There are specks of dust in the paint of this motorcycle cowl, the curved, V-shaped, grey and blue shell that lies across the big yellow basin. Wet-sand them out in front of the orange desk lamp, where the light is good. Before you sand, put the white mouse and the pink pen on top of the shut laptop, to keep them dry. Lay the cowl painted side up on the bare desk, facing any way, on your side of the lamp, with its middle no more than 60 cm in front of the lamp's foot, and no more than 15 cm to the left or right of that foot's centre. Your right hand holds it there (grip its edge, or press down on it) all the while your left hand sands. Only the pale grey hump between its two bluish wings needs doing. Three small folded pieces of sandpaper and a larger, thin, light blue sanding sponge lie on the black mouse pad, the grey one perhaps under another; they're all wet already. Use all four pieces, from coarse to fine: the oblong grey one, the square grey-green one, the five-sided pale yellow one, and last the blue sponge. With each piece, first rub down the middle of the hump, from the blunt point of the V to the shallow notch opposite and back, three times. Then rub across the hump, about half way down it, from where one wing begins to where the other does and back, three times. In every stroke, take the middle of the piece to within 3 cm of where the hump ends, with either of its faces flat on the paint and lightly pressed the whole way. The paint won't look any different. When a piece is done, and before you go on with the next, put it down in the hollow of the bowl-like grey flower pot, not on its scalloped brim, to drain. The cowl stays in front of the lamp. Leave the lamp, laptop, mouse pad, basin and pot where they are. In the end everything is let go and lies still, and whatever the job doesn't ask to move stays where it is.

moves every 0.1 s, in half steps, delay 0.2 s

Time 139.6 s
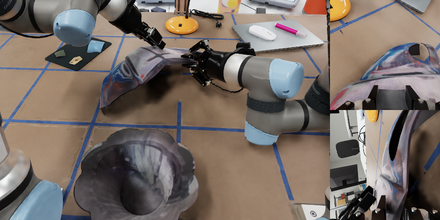C547 R517599390439534571513593466022 L500597407559576527562478425039

R500504498 L517514511493498509490
R500504498 L515512509493498509490
R500504498 L515510507493498507490
R500504498 L513510507495498506490
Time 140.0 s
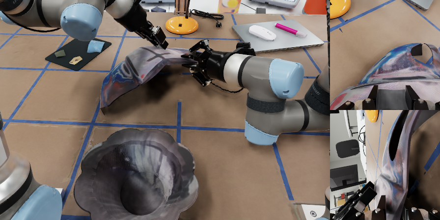C547 R517599390439534571513593466022 L502598408556579525564478426039

R500504498 L513510507494498504490
R500504498 L510510505496500504490
R500504498 L510510505496500504490
R500504498 L510510505
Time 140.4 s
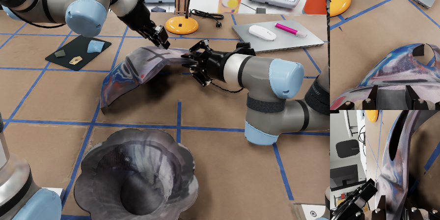C547 R517599390439534571513593466022 L503599409554581524565478427039

R500504498 L510510505496500504490
R500504498 L510510505
R500504498 L510510505496498504490
R500504498 L510510503
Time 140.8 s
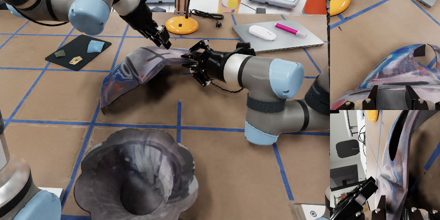C547 R517599390439534571513593466022 L504599410553582523565478428039

R500504498 L508510503
R500504498 L508510503496500502490
R500504498 L508510503
R500504498 L508510503496500502490
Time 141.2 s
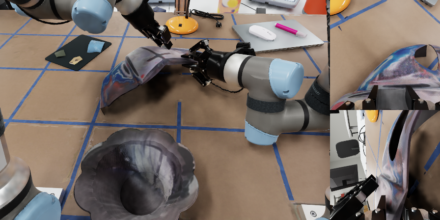C547 R517599390439534571513593466022 L505600411551583522566479428039

R500504498 L508510503
R500504498 L506508501
R500504498 L506508501
R500504498 L504506500
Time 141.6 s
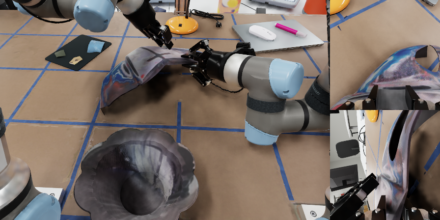C547 R517599390439534571513593466022 L506600411551584522566478428039

R500504498 L504506500
R500504498 L504506500
R500504498 L504506500
R500504498 L504506500
R500504498 L502506498
R500504498 L502506498
R500504498 L502506498
R500504498 L502506498
R500504498 L502506498
R500504498 L502506498
R500504498 L500504496
R500504498 L495502492
R500504498 L489498489502500496490
R500504498 L485496485503502494490
R500504498 L480494482505502492490
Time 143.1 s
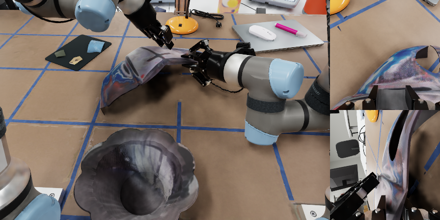C547 R517599390439534571513593466022 L506600411550584522566478428039

R500504498 L478492482507502489490
R502504498 L476492480509502489490
R502504498 L476492482507502489490
R502504498 L474490480509502487490
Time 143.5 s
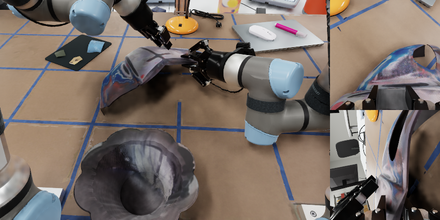C547 R517599390439534571513593466022 L505599410553582523565478427039

R502504498 L468488477513502483490
R502504498 L472490478511502487490
R502504500 L474492480509502487490
R502504500 L474492482509502487490
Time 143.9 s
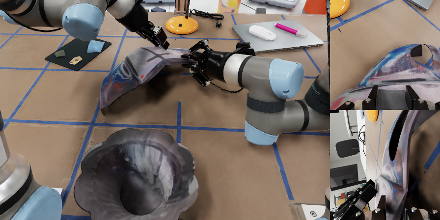C547 R517599390439534571513593466022 L502598408557578525563478426039

R502504500 L479494486507502489490
R502504500 L479496486509502487490
R502504500 L479494484509502487490
R502504500 L483496487507502489490
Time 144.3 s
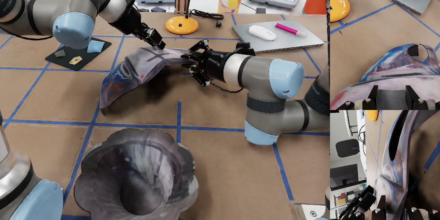C547 R517599390439534571513593466022 L500597406562574528561477424039

R502504500 L481494488507502489490
R502504500 L481494488509502487490
R502504500 L477492484511502483490
R502504500 L477494484513502483490
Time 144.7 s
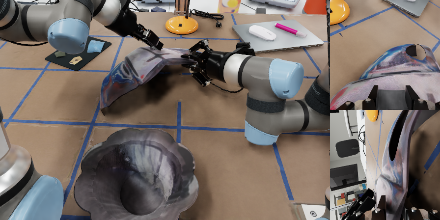C547 R517599390439534571513593466022 L498596405565571529560477423039

R502504500 L479494486513502483490
R502504500 L481496488513502483490
R502504500 L481498488513502483490
R502504500 L481498488513502483490
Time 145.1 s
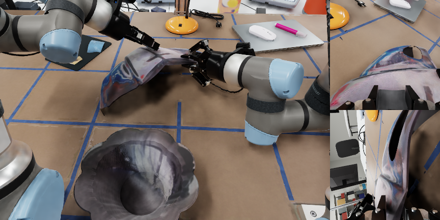C547 R517599390439534571513593466022 L496595403570564532557477421039

R502504500 L481500488511502483490
R502504500 L481500488511502483490
R502504500 L481502488511502483490
R502504500 L479502488511502485490
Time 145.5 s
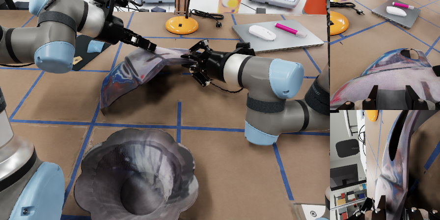C547 R517599390439534571513593466022 L494595402574557535555477420039

R502504500 L479504486511502485490
R502504500 L477504486511502485490
R502504500 L475504484509502485490
R502504500 L475504484509502487490
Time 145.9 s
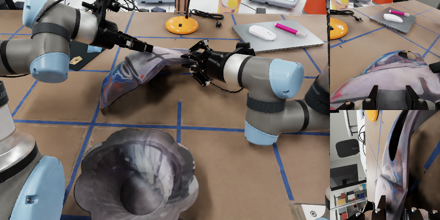C547 R517599390439534571513593466022 L491595400578550536553477418039

R502504500 L473506484507502487490
R502504500 L473506484507502489490
R502504500 L477506486505502492490
R502504500 L477506486503502494490
